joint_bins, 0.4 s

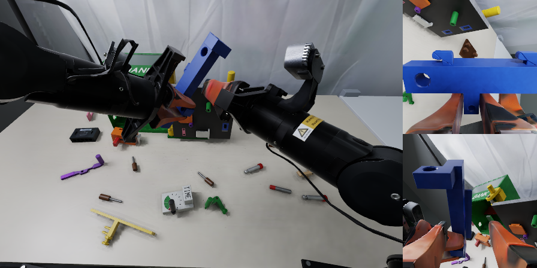R joints 52 64 -30 26 -29 15, 250 -45 322, 77 64 -2, 52 -63 -58, 50. L joints -34 71 -55 -29 27 -47, 249 20 289, 50 -66 -56, 16 -56 81, 16. Camera -14 -12 481, 72 0 -70, 0 -100 0

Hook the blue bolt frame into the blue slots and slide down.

128 128 128 129 129 127 126 126 135 128 130 120 125 0
